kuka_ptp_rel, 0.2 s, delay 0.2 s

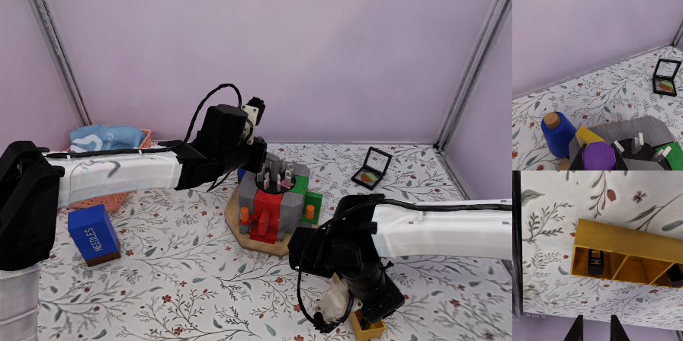R joints 68 102 75 -81 16 -46, 143 -194 100, 16 -37 -92, 91 41 0, 21. L joints -44 114 89 0 -16 -7, 452 19 219, 81 -43 -39, -47 -88 0, 21. Camera -171 12 679, 76 2 -65, 2 -100 0

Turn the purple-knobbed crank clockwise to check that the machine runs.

R: GRIP(21.3)
L: PTP_REL {A1 -0.06, A2 1.46, A3 2.16, A4 -0.71, A5 -0.05, A6 -0.01}
L: GRIP(10.3)
